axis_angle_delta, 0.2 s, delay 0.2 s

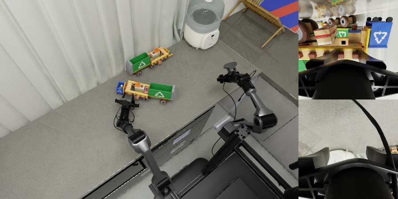R 269 -421 198, 62 -25 -74, 37 93 0, 77. L 584 144 84, 69 -72 0, 72 68 12, 45. Camera -135 486 1302, 43 -30 -85, -58 -81 0

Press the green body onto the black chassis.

right position: 0.0 0.0 0.0; gripper: 7.8
left position: -1.0 -1.1 3.4; rotation: 0.66 -0.75 0.00 19.1; gripper: 0.0
